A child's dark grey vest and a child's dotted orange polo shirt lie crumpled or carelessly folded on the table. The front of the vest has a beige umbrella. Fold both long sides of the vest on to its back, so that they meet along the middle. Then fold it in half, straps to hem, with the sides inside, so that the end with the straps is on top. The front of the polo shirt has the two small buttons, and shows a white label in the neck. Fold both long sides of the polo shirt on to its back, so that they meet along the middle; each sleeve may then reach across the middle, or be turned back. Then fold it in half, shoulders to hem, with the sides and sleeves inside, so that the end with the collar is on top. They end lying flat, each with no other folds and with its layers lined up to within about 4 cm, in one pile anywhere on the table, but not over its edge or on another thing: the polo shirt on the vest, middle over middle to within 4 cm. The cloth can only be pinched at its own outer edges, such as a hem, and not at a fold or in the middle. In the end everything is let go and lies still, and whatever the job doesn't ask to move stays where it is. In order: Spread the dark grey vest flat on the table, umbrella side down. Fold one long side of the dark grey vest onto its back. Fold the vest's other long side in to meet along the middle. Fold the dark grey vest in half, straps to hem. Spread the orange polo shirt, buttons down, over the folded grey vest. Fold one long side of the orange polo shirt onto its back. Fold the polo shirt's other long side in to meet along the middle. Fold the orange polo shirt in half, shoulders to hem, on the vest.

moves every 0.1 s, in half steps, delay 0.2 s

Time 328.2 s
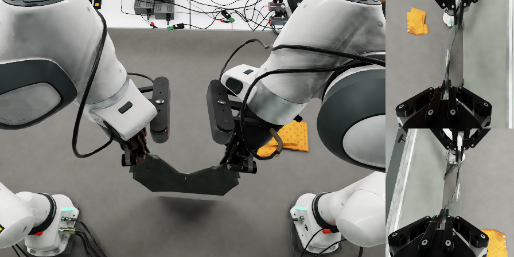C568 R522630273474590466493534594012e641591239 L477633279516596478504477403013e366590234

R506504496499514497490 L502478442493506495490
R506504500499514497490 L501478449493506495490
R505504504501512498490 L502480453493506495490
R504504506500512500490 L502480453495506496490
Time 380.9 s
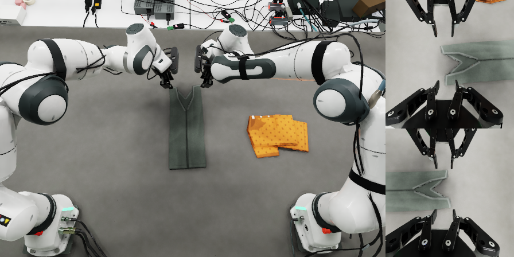C568 R518746408471596502502499600049e607630324 L481747406531595498499498400049e401629319

R475518498496494500500 L513508510504496506500
R477518497496494498500 L510508508504496506500
R481516494496494498500 L505508509504498506500
R485512494496494498500 L503506508504498506500
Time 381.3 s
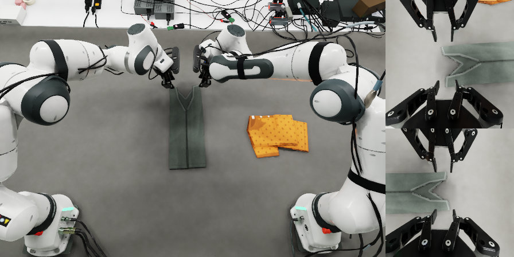C568 R517747409470595502502499600049e606633325 L483748406532595498500498400049e402630320

R488508493496494498500 L501506509504498506500
R490508492496496498500 L501504509504498506500
R491506490496496498500 L500504506504498506500
R492506493 L500504506504498506500
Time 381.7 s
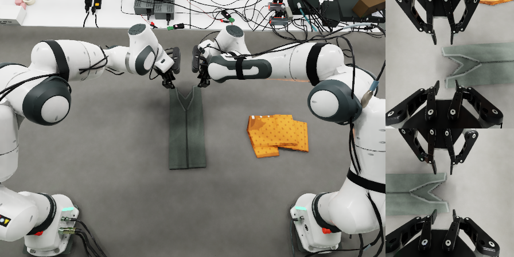C568 R516748409470595501501499600049e605634326 L483748407532595498500498400049e402631320

R493506495 L498504504504498506500
R496504498 L498504504
L498502504
L498500504
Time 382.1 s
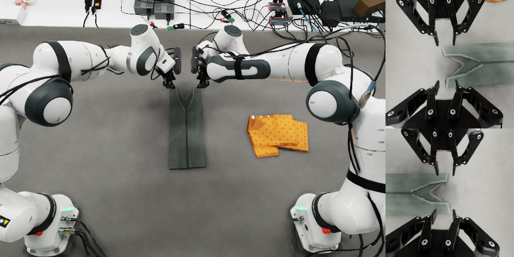C568 R515749408471596500499500600049e604635326 L483748407529596500501499400049e403631319

L498500504
hold
hold
hold
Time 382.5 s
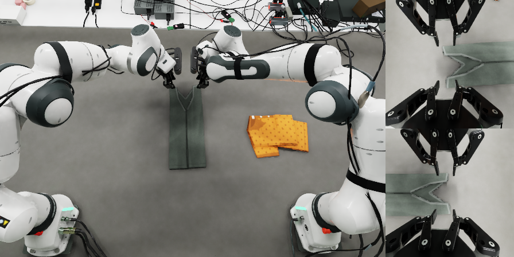C568 R514749408470595500499500600049e604635326 L483748407529596500501500400049e404631319

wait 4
R500508506501498498500 L496510498498498499500
R496518509501496498500 L496520500
R494524515501494498500 L494526500500494500500
R491528518 L493526501
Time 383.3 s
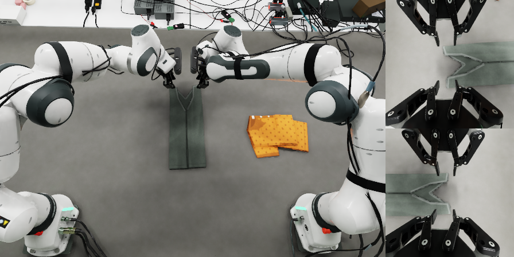C568 R514749408470596499498500600049e604636326 L483749407529596500502500400049e404631319

R491526518500496500500 L496520500
R490526515 L494518498
R491526511 L494516498
R493526508 L494516498
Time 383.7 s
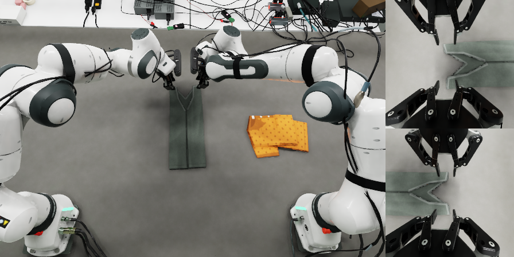C568 R514752409470595498496501600049e604639327 L483753408529596501504500400049e404633320

R493524506 L496516498
R495518507 L496512500
R495512507 L496506500
R496508509
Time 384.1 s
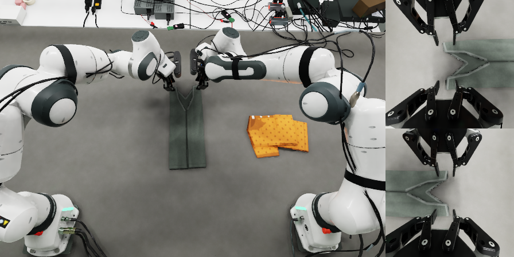C568 R514755409470595497496502600049e603641328 L483755408529596501504500400049e404634321

R496506509
R495506507503500497460 L497498501500500500460
R495506507503498497460 L497500501500500500460
R498506506503500497460 L497500501500500500460
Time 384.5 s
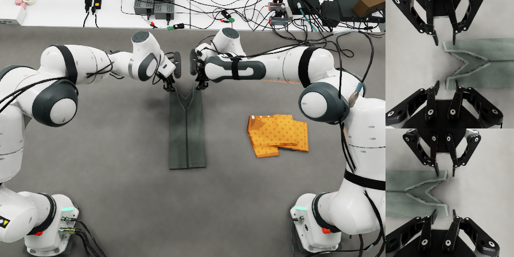C568 R514755410470595497496502600048e603642328 L482756407529596501504500400049e404634321

R500506506503500499467 L497498501500500500467
R502504505503500499483 L497500497498500499483
R503502503501500498488 L498502495498500499488
R503500503503500499488 L498502495498500499489
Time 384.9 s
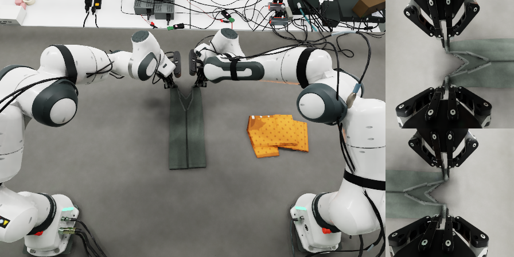C568 R513756410470595498496501600012e602642328 L482755408529596502504500400012e404634321

R501500503503500499488 L498502495498500499489
L499502493
L500502494
L500502494
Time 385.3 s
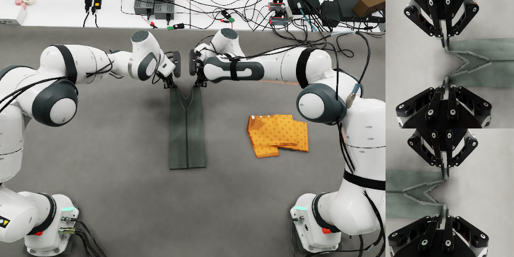C568 R513756410471596498495501600012e602642328 L482755408529596502505500400012e404634321

L500502494
L500502494
L500502494
L500500494
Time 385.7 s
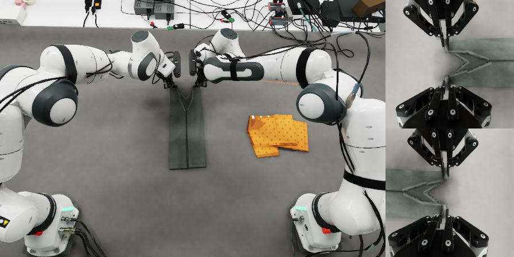C568 R513756411471596499495500600012e602642328 L482756408529596502505500400012e404634321

L500500496
L500500496
L500500496
L500500496
hold
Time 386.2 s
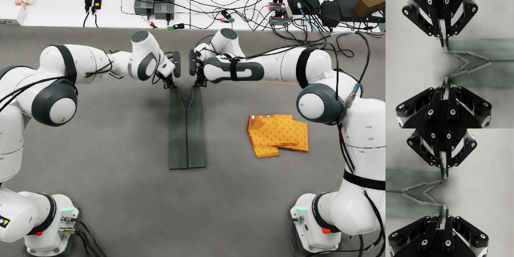C568 R513756411471596499495500600012e602642328 L482756408529596501505500400012e404634321

hold
hold
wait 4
R503482497 L500484496502502501490
R502466494503500499490 L500468496504500502490
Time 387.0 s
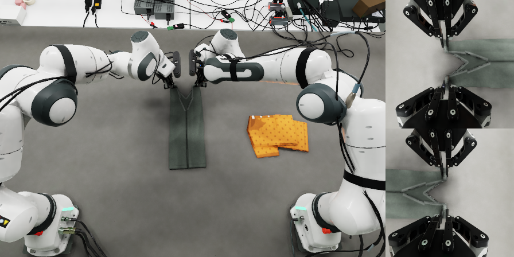C568 R513756411471596499496500600012e602642328 L482756408530596501505500400012e404634321

R503426486509500499490 L500428489510500502490
R505390476513500501490 L502390486516500502490
R507362455515498500490 L502354473521500502490
R515346437516498498490 L501336461525498502490
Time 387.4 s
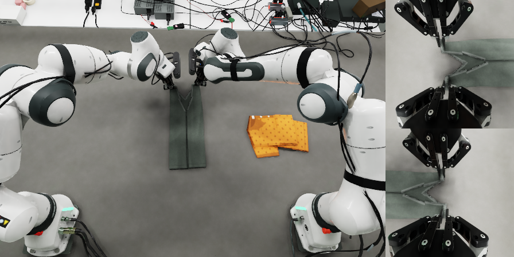C568 R512751412470595503496496600012e603638326 L482752406529596502504501400012e403629318

R519348417516498498490 L495334444524496503490
R522356403519500497490 L491340432526494504490
R526372388519500497490 L489356420526494504490
R528386378519500497490 L488366413528494505490
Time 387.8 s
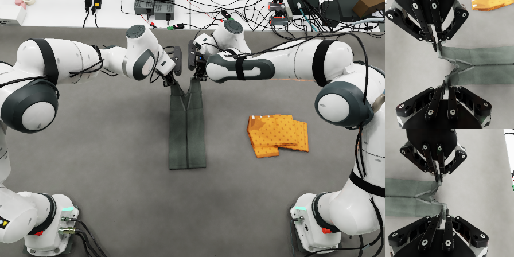C568 R511729405469594511496487599012e605622317 L485732398530595509502509400012e401615307

R530408378517500496490 L490388414527494502490
R530426385516500498490 L490406418527494502490
R527440397516500498490 L493418428523494501490
R526452400516500498490 L494432429523494501490
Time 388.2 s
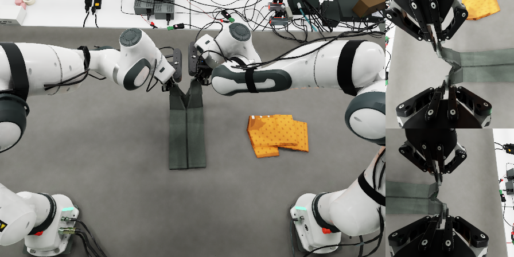C568 R511715390469593520496478597012e609606303 L484717383529594519502519402012e397602293

R524460399516500498490 L499436428524494499490
R522466408513500499490 L502442436522496498490
R523472406513500499490 L506448431521496496490
R523476406515502500490 L508452428521496496490
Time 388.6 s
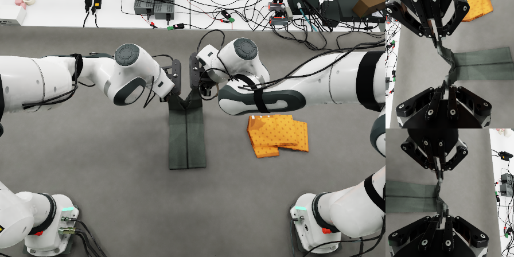C568 R512710376469591526495471596012e612598291 L483713370526593526502527404012e393595282

R522480431513502499490 L507458451519496495490
R523484434512502498490 L509462452517496494490
R521486437512502498490 L510464454517496494490
R519492437513502499490 L513470451517496494490
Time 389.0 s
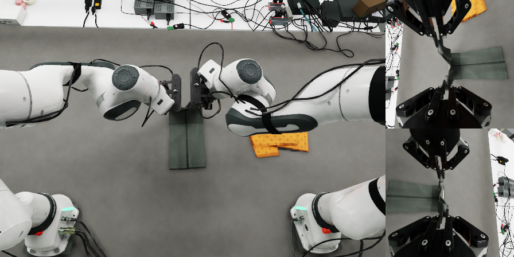C568 R513709363469590532495465594012e614594282 L483712358525591532502533406012e390592275

R516498433513502501490 L517474448518498492490
R516504435511502500490 L519478449516498492490
R516506440511502500490 L518482451515498491490
R516508446511502500490 L518486456515498491490
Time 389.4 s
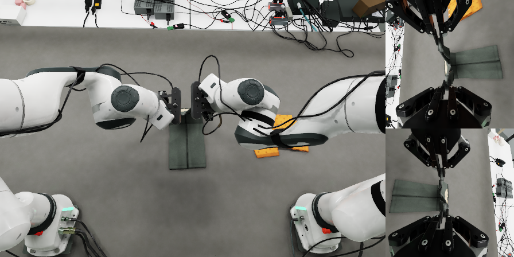C568 R514711353469588536495460592012e615592277 L483713349524589538502538408012e388591271

R515508448511502500490 L520488456515498491490
R514514454508502501490 L521492459512498492490
R513516458506502500490 L523498460510498491490
R511522461 L523504464508498490490
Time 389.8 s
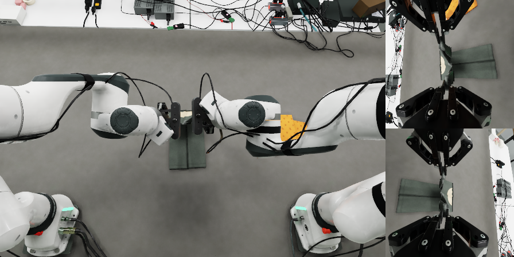C568 R515715344469586540495457590012e615592275 L482718340524588541502542409012e388591270

R508528464 L524512467506498491490
R505538467 L528522468506498491490
R501546470 L531532472506500491490
R498558473 L535546473503500493490
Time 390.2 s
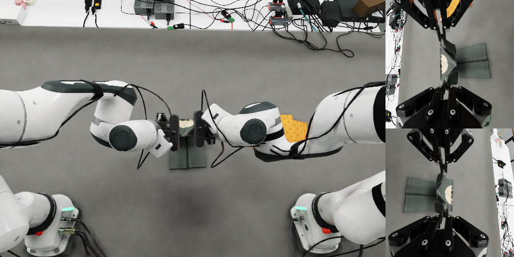C568 R517721336469586541496456589012e614592275 L481722333524587543502544410012e389591270

R496568479 L538556476503498493490
R492562471 L539554468502498494490
R488554465 L544546460502498494490
R485536453 L549530449505500493490
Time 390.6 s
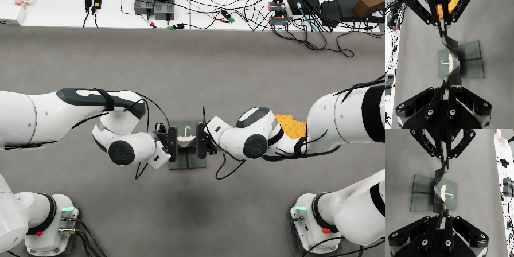C568 R519730328469586540495457590012e612593277 L480731326525587543502544410012e392592271

R483524441508502501490 L551516439506500491490
R483510456508502501490 L549502455506500491490
R490512451509502499490 L542504450506498491490
R493516448509502499490 L537510446507498492490
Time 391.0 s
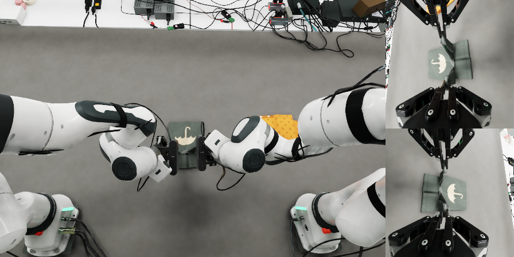C568 R518737318468587539495458591012e608595278 L482737315525587542502543410012e396593272

R496512462509502499490 L531510461505498493490
R495516464506502500490 L530516458505498493490
R494520467506502500490 L530524458502498494490
R492516477506502500537 L528522468502498494538
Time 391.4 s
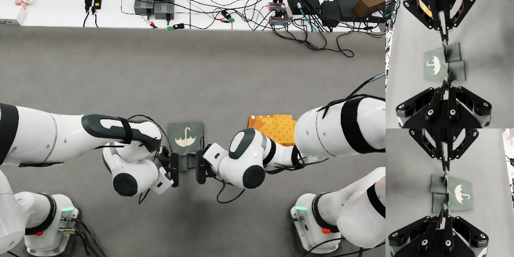C568 R519740309469587539495458590012e606595277 L483739307525586543502544410012e398593270

R490512487507502499537 L529520475502498494538
R490502498508502501537 L529512486502500494538
R489494506508502501527 L531504498502498494527
R493476506508502501514 L532478502503498493514
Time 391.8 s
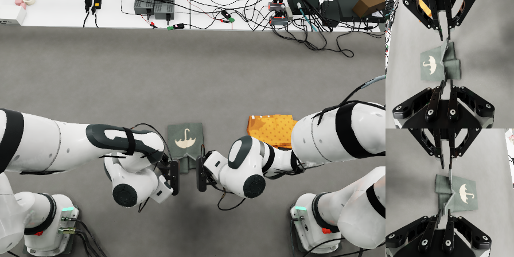C568 R519743304469587539495458590034e605595276 L482742301524587543502544410035e399594269

R497458503508502501500 L530456499504498491500
R506432500506502500500 L526426500503498493500
R515404500507502499500 L520398499501498492500
R516410502507500499500 L517402505504500491500
